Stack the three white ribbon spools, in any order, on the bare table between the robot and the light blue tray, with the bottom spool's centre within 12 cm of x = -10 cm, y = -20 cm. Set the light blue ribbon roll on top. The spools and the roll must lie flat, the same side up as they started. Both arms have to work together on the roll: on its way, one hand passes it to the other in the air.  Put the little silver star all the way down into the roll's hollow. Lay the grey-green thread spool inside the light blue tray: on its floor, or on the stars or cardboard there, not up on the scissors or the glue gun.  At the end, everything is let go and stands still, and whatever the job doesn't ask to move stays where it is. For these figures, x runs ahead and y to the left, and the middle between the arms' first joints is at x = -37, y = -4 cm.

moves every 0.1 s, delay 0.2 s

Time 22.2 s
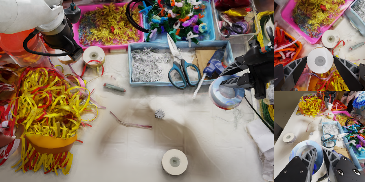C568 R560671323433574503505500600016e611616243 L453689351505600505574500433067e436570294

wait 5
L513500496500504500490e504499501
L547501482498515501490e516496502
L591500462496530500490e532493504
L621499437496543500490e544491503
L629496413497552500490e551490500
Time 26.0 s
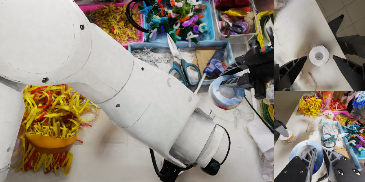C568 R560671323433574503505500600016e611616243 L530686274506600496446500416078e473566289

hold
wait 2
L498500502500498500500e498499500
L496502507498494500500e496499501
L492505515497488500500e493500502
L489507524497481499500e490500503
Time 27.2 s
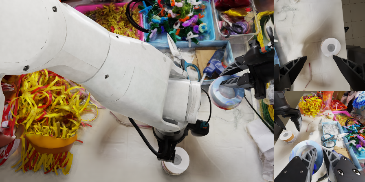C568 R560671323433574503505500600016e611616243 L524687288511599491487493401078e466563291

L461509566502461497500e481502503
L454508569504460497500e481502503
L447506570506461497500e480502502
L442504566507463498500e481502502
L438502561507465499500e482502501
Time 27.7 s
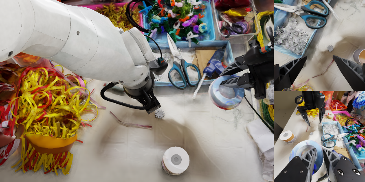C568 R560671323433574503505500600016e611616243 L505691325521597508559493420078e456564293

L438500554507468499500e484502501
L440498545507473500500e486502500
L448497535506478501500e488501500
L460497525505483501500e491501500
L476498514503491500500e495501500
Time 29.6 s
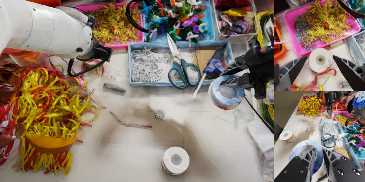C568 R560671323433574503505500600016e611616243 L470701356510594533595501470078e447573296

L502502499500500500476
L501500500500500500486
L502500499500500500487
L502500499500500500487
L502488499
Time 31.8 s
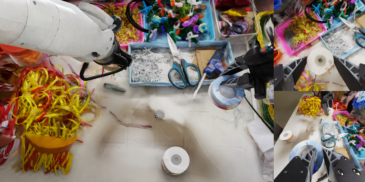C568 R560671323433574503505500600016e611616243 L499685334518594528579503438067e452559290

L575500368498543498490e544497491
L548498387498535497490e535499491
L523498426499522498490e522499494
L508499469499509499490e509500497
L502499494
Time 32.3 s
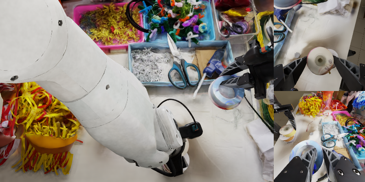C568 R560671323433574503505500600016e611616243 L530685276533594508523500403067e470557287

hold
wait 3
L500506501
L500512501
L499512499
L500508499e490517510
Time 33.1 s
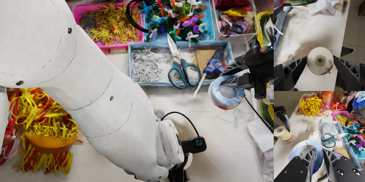C568 R560671323433574503505500600016e611616243 L531687275534594507522500402067e471559287

L500504499500500500514e489514509
L501501497499499499512
L501500498500500500508
hold
hold
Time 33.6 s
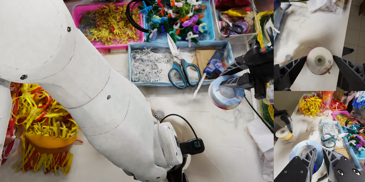C568 R560671323433574503505500600016e611616243 L530689275534594508522500402077e470562289

hold
L500487500
L500474500
L501467502
L500467501e480480495
L501480501e486490498
L502493501
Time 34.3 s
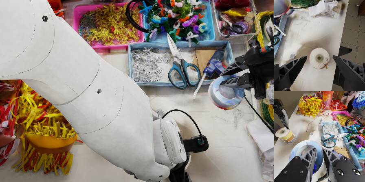C568 R560671323433574503505500600016e611616243 L530679275533594507522500402078e466556288

L499500500
hold
L521491518502498492500e496503502
L564467562506494476500e489509506
L586443599510491466500e484513509
L562446589510492472500e486512507
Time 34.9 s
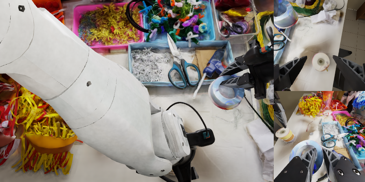C568 R560671323433574503505500600016e611616243 L543670284547587511524499403078e462555288

L524474542505496488500e493506504
L504495508
L501500499
hold
hold
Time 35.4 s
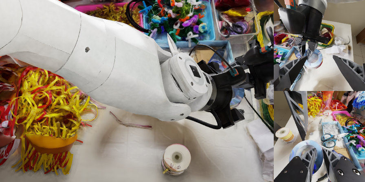C568 R560671323433574503505500600016e611616243 L560657306566572521531500405078e458559290

L501504500500501500460
L502508501500501500460
L501511501500500500467
L502511500500500500486
L502511500500500500495
L502510501
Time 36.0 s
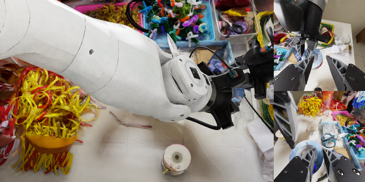C568 R560671323433574503505500600016e611616243 L560660306566572521530500405034e459561291

L501511501
L501511501
L504512501
L506512502
L505510502
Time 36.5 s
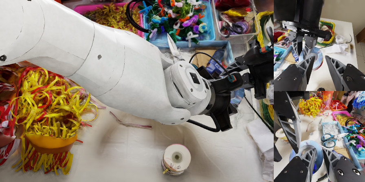C568 R560671323433574503505500600016e611616243 L562665307566572521530500405031e462564292

L503508502e510501499
L503507501e510500498
L502506502
L502505502
L503505501
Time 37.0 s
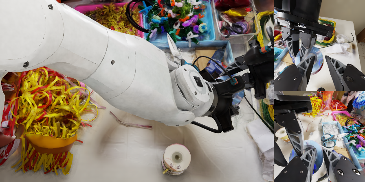C568 R560671323433574503505500600016e611616243 L564669307566572521530500405031e466567292

L502503500
L502504500
L502505501
L502504500
L501502500500500500469
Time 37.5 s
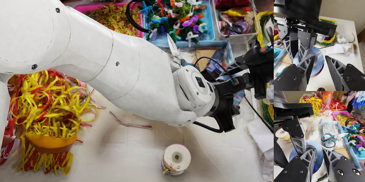C568 R560671323433574503505500600016e611616243 L565671308566572521530500405031e467568292

L500501500500500500469
L500501499500500500483
L500501498500500500484
L500501498500500500484
L500501498500500500484
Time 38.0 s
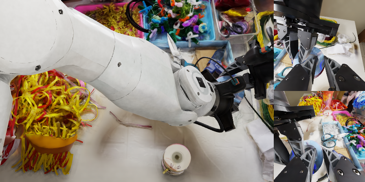C568 R560672322433574503504500600016e611616243 L565671308566572522531500405016e467569292

hold
hold
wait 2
R500500501500500500518
R500500501500500500518
R500500500500500500513
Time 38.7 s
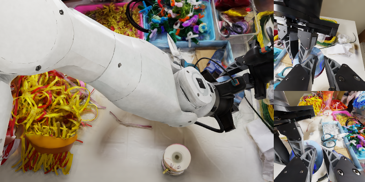C568 R560672322433574503504500600019e611616243 L565671308566572522531501405016e468569292

L500498504
L500498504
L500498503
L500499503
R503490499 L500499502
R507480499
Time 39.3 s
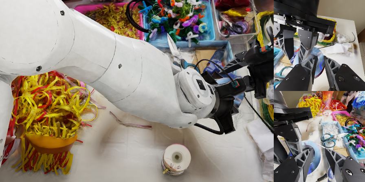C568 R560671323433574503505500600032e612615243 L565672307566572521530500405016e468569292

R514471502
R519468502
R522468503e508478499
R523469503e508477499
R517479504
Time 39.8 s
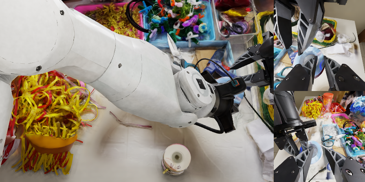C568 R565660322433574502504501600032e613611242 L565672308566572522531500405016e468569292

R507491504
hold
hold
L497501497501503500490e499498499
L491504486504510500490e500492498
L479510470506519500490e501485495
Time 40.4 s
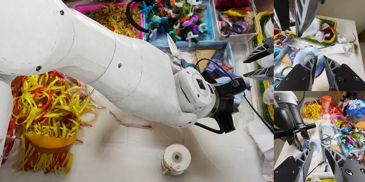C568 R569654322433574503504500600032e615606242 L565672307566572521530501405016e468568292

L465514453505527501490e502479492
L450516441503531503490e502476490
L439514436499530504490e502476489
L436509437496527504490e502478489
L442504448495521504490e502482490
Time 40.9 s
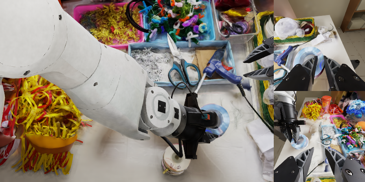C568 R570654322433574503504500600032e615606242 L546676282571570491482506402016e468559289

L461501467496512503490e502489493
L483501488498504502490e501495497
L496501498
hold
hold
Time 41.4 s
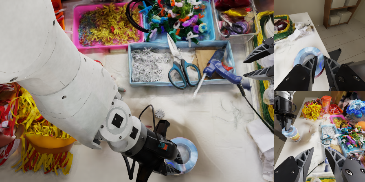C568 R570654322433574503504500600032e615606242 L529677268565572474462500407016e468554286

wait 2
L499507500
L498512500
L498511498e491513509
L499507499e487511509
L501503500499500499521
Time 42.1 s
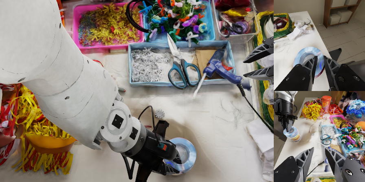C568 R570654322433574503504500600032e615606242 L528680268564572474462500408015e468556287

L500502499500500500521
L499501499500500500516
hold
hold
hold
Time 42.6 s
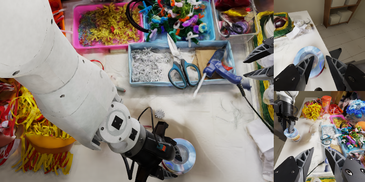C568 R570654322433574503504500600032e615606242 L529681268564572474462500407035e465556288

hold
L498487501
L495475502
L493462505
L491455505
L493459506
L494466505
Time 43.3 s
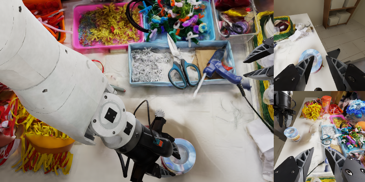C568 R570654322433574503504500600032e615606242 L526670268564572473462499408035e461549284

L497482502
L500494502
hold
hold
L500503504501499502500e501500500
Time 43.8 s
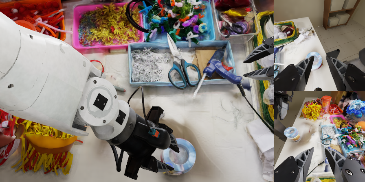C568 R570654322433574503504500600032e615606242 L524659270564572473462500408035e455540278

L501511516502496505500e504504504
L501521532503492509500e508510508
L500530543504489512500e512515512
L499534549505487515500e514520514
L498536550504485517500e516523515
L499534547503484517500e517525515
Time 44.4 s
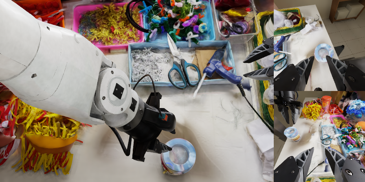C568 R570654322433574503504500600032e615606242 L523671287552584489478501403035e459545282

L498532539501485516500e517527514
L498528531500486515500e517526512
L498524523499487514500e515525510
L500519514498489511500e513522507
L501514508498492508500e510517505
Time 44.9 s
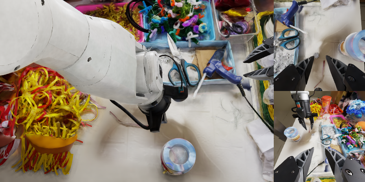C568 R570654322433574503504500600032e615606242 L521685306528596502503501400035e466556287

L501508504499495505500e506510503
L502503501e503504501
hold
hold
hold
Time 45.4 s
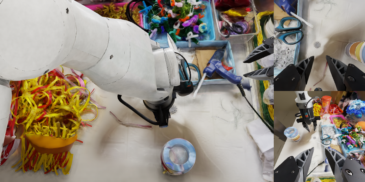C568 R570654322433574503504500600032e615606242 L521690309517598503514500401035e470562289

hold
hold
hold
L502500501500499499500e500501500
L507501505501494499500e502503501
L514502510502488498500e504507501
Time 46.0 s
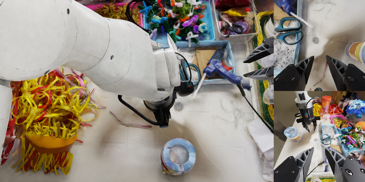C568 R570654322433574503504500600032e615606242 L521690309517598503514500401035e470562289

L520502512502484497500e507510502
L521503513502481497500e508512502
L519504511501479498500e509513502
L517505507500478499500e509514501
L514505504499478500500e509514501
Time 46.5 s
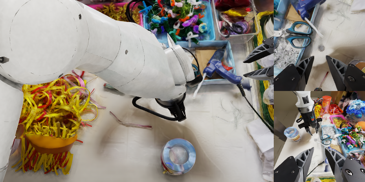C568 R570654322433574503504500600032e615606242 L530692315519598512545502411035e473567290

L511505499497480501500e508513501
L508505497496483501500e507511500
L506504496497488501500e506508500
L503502497498493501500e503505500
L502501498e501502500
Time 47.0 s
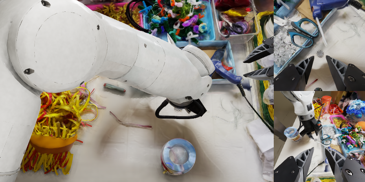C568 R570654322433574503504500600032e615606242 L535694315512598513572500431035e477572290

hold
hold
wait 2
L499510501500500500507
L499520502500500500507
L499523501e496525506
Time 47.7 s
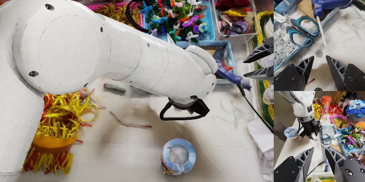C568 R570654322433574503504500600032e615606242 L535695315512599513574500433037e478574290

L499521500e494524505
L500515498
L500510500
L500505502501500500474
L500502501501500500474
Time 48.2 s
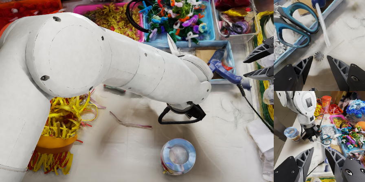C568 R570654322433574503504500600032e615606242 L535704315512599512574500433041e477583291

L500500501500500500485
L499500500500500500490
L499500500500500500490
L499500500500500500490
L499486501
L499473501
L501458502
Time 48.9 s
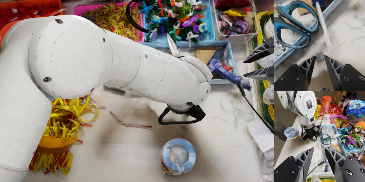C568 R570654322433574503504500600032e615606242 L535703314511599512574500433026e476581291

L501452501
L502449502e480472500
L501449502e477476500
L503456500
L503463501
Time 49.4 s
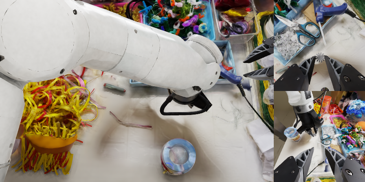C568 R570654322433574503504500600032e615606242 L534680315511599512574500433026e471569291

L501480501
L501493501e494501502
Le495505503
L501500498
hold
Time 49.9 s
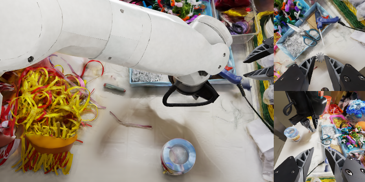C568 R570654322433574503504500600032e615606242 L535671315512599513574500433026e466563291

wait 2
L501500495501503500490e500499500
L502501483501510500490e500496498
L503502465501518500490e499492497
L502503450501525501490e499489496
L499503439500530500490e499488495
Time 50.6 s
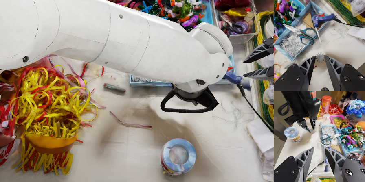C568 R570654322433574503504500600032e615606242 L535672310513598513567501425026e466562290

L494502436499531500490e498487494
L489501439499528501490e498488494
L489500450499522500490e499490495
L492500468499514500490e499493497
L497499488499505500490e500497499
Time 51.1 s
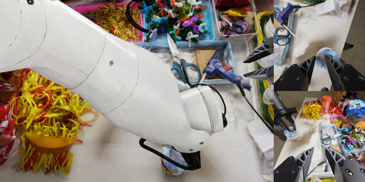C568 R570654322433574503504500600032e615606242 L532673281517598505522501402026e465557288

L500499497
hold
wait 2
L501507502
L501514503
L500517501
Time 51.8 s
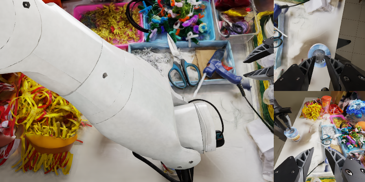C568 R570654322433574503504500600032e615606242 L530673275517598502514500401026e465556288

L499515500
L500511500
L500508500e498511505
L500504500501501500514e497509504
L501501499500500500507
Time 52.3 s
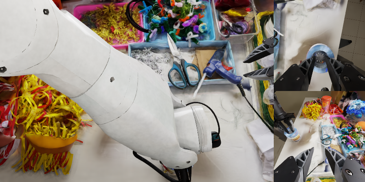C568 R570654322433574503504500600032e615606242 L530679276517599502514500401026e467560289

hold
hold
hold
hold
hold
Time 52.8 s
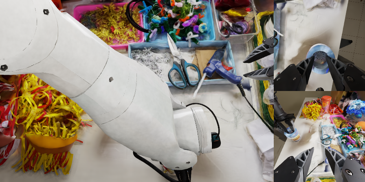C568 R570654322433574503504500600032e615606242 L530680276517598503514500401033e466561290

L500486500
L500472500
L501465502
L501466501
L501480501
L501493501
hold
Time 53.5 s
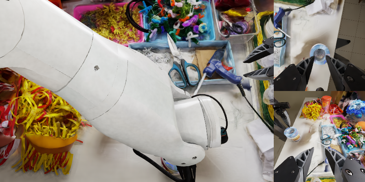C568 R570654322433574503504500600032e615606242 L531666276517598503514500401033e462554287

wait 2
L499501503e498500500
L497504511502501500500e498501501
L494509523504503500500e498502502
L490514531505504501500e497504502
L484517540506504502500e497505503
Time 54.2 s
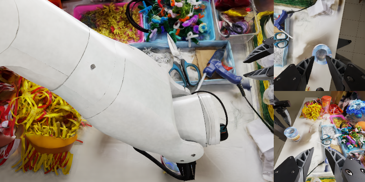C568 R570654322433574503504500600032e615606242 L530668280517598505510503401033e461553287

L478519544507505503500e496505503
L471521548508507505500e496505503
L465522549508508507500e496506504
L459521548507508508500e495506504
L453520546507509510500e495506503
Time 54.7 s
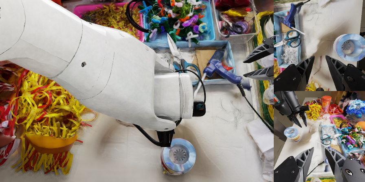C568 R570654322433574503504500600032e615606242 L521676300513598515498515401033e459555289

L450518543506509511500e496506503
L450515537504508512500e496505503
L452512532504507512500e496505503
L458509526503506510500e497504502
L467506518502505508500e497503501
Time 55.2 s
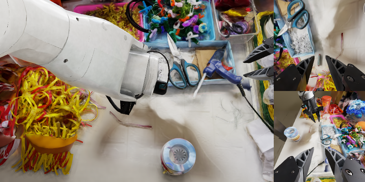C568 R570654322433574503504500600032e615606242 L498685323499597525477524406033e457558290

L480503511501503505500e498502501
L492502504e500501501
L498501502
hold
hold
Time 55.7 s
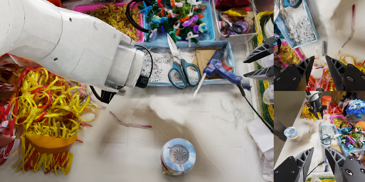C568 R570654322433574503504500600032e615606242 L487687330491596528469524408033e457560291

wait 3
L499511500500500500493
L499523500500500500493
L499528498
L499527498
L499523499
L500520499
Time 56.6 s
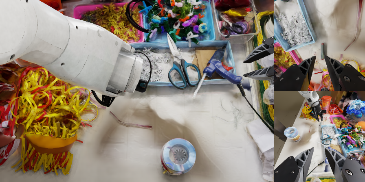C568 R570654322433574503504500600032e615606242 L487697330491596528469524408026e458566293

L500514500
L500510499
L500505500501500500473e508501499
L500502500500500500473e508499499
L499499501500500500488
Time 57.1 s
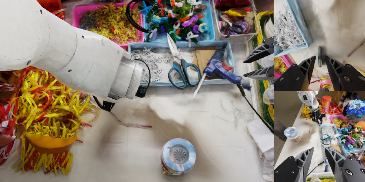C568 R570654322433574503504500600032e615606242 L487703330491596528470524408013e459572295

L499499501500500500491
L500499501500500500491
L500499501500500500491
L500485501
L500470501
L501463502
L500463501
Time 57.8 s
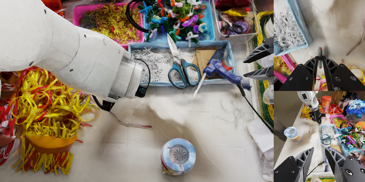C568 R570654322433574503504500600032e615606242 L486700330491596527469523408009e461569294

L500478501
L501492501
hold
hold
hold
